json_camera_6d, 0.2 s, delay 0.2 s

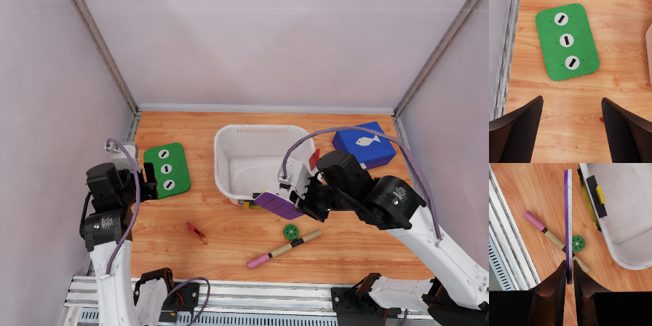R 135 110 703, -60 14 79, 38 -82 43, 6. L -285 52 791, -2 -44 90, 100 -4 0, 64. Camera 970, -1 -51 -86
{"right": {"position": [0.135, 0.110, 0.703], "rotation": [-0.708, -0.555, -0.436, 0.377, -0.820, 0.431], "gripper": 0.006}, "left": {"position": [-0.285, 0.052, 0.791], "rotation": [-0.032, -0.895, -0.444, 0.999, -0.036, 0.001], "gripper": 0.064}}

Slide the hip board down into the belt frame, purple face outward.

{"right": {"position": [0.102, 0.120, 0.732], "rotation": [-0.882, -0.262, -0.391, 0.119, -0.928, 0.354], "gripper": 0.000}, "left": {"position": [-0.288, 0.050, 0.796], "rotation": [-0.028, -0.908, -0.419, 0.999, -0.037, 0.014], "gripper": 0.065}}
